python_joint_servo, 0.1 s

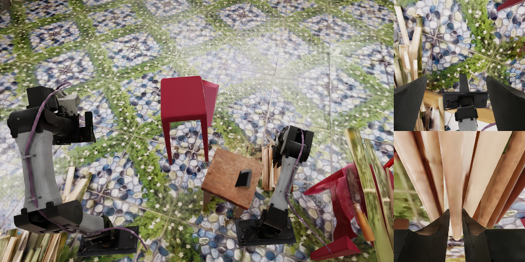R joints -26 160 103 -33 1 -13, 368 -502 55, -1 -1 -100, -23 -97 1, 17. L joints 12 86 110 -86 6 9, 279 354 570, 48 -2 -88, 1 -100 2, 87. Camera -153 -43 1234, 56 -2 -83, -5 -100 -2
right.servo_j([-0.456, 2.791, 1.791, -0.575, 0.009, -0.227])
right.gripper.move(0.017)
left.servo_j([0.201, 1.494, 1.919, -1.506, 0.112, 0.162])
left.gripper.move(0.087)

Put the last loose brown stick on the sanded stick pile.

right.servo_j([-0.457, 2.793, 1.794, -0.583, -0.003, -0.228])
right.gripper.move(0.000)
